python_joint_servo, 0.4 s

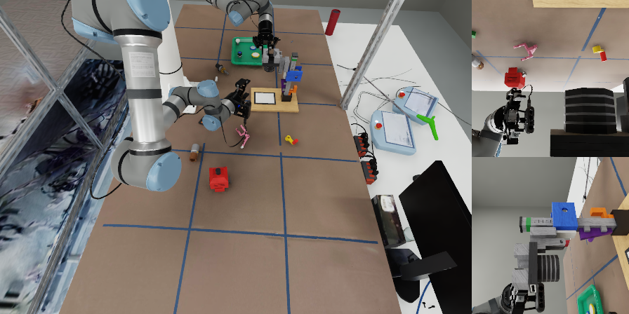R joints 25 -84 120 -183 279 -73, 416 -165 236, 47 88 -10, -3 -10 -100, 72. L joints -44 -127 -101 9 -236 -26, 496 43 297, 3 -96 -26, 100 3 0, 26. Camera 410 -1103 1005, -3 57 -82, 100 6 1
right.servo_j([0.431, -1.467, 2.099, -3.198, 4.870, -1.279])
right.gripper.move(0.072)
left.servo_j([-0.761, -2.217, -1.763, 0.154, -4.114, -0.462])
left.gripper.move(0.026)

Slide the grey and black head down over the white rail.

left.servo_j([-0.755, -2.214, -1.757, 0.147, -4.118, -0.459])
left.gripper.move(0.000)
